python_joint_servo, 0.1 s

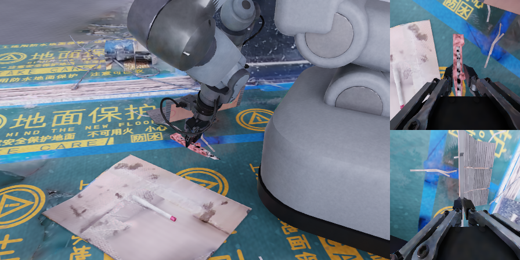R joints 21 79 -119 110 122 -11 55, 291 -130 134, 26 -16 -95, 75 -58 30, 7. L joints 35 -44 66 -107 -81 10 -52, 269 108 77, 38 -13 -91, -33 -95 0, 24. Camera -155 941 674, 38 -77 -51, -90 -44 0
right.servo_j([0.365, 1.381, -2.081, 1.924, 2.134, -0.195, 0.967])
right.gripper.move(0.007)
left.servo_j([0.619, -0.760, 1.145, -1.860, -1.413, 0.176, -0.908])
left.gripper.move(0.024)

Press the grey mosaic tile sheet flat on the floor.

right.servo_j([0.221, 1.411, -2.046, 1.847, 2.104, -0.197, 1.069])
right.gripper.move(0.000)
left.servo_j([0.640, -0.696, 1.132, -1.859, -1.418, 0.126, -0.876])
left.gripper.move(0.000)
